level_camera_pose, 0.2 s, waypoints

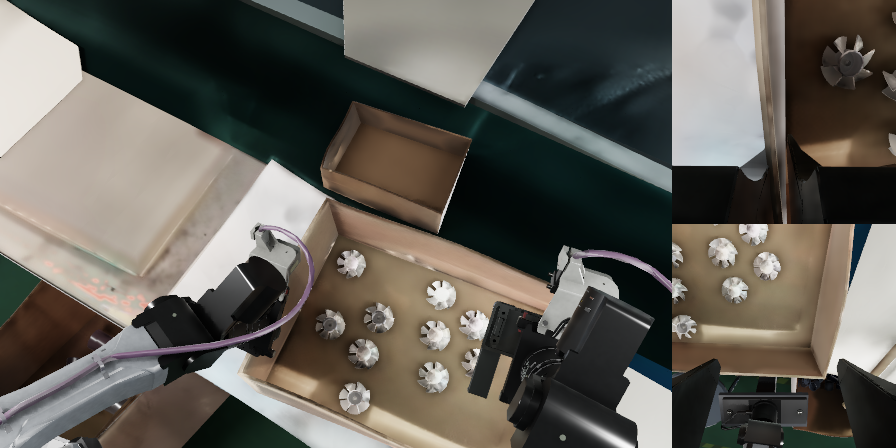R 215 725 145, 17 86 48, 95 -1 -32, 87. L -92 921 259, 37 83 43, 88 -16 -44, 6. Camera 1050, 0 91 42, 100 0 0
R554681286517586548595499468087 L477730315537583543588484456006

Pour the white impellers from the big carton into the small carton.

L476723316534583544589487456000
